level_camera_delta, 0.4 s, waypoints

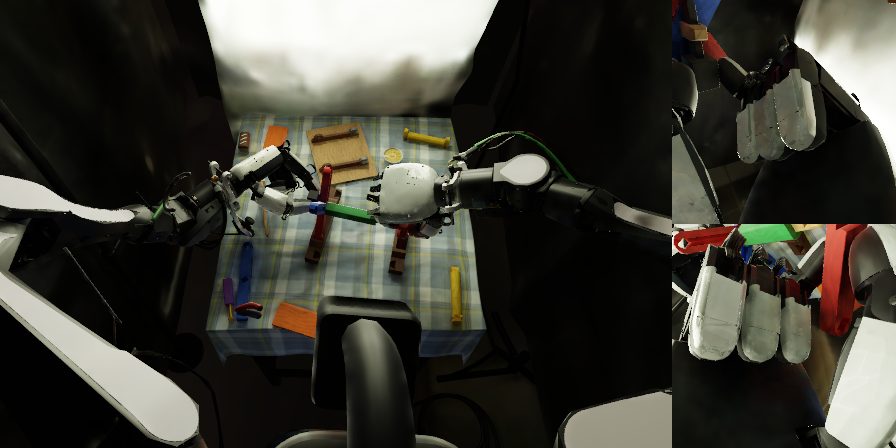R 123 661 377, -14 91 -38, 95 2 -32, 12, tips 45 91 65, 45 53 70, 24 75 6, 38 73 -9, 50 73 -26. L -40 658 439, 96 -7 -27, 27 -4 96, 16, tips 39 -93 70, 39 -50 72, 23 -73 11, 38 -73 -4, 48 -73 -18. Camera 755, 1 86 50, 100 -1 0

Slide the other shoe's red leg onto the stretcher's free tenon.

R503493507488494503488 L500500500500500500484t500500500i500500500
